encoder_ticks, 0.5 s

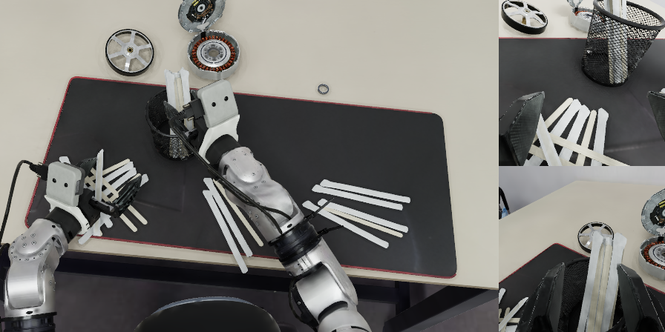R joints -43 -10 23 15 36 23 -7, 442 16 134, 86 48 -14, 46 -87 -14, 44. L joints -14 23 6 0 -23 33 -34, 364 128 64, 77 -58 -26, -54 -82 22, 82. Camera 0 1 861, 41 -9 -91, -10 -99 6
1563,1939,2311,2222,2456,2311,1968,44,1887,2313,2111,2042,1786,2426,1660,82

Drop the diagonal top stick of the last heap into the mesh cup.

1642,1886,2297,2034,2489,2400,1927,48,1829,2334,2115,1937,1760,2717,1787,44
